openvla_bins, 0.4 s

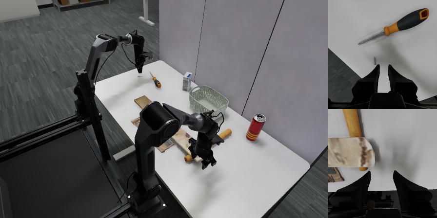R 152 222 902, -2 74 67, 57 56 -61, 56. L -158 -261 1434, -1 73 69, -2 69 -73, 21. Camera 840, 1 -74 -67

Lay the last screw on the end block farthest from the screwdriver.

128 128 128 128 128 128 142 125 121 141 130 129 129 54
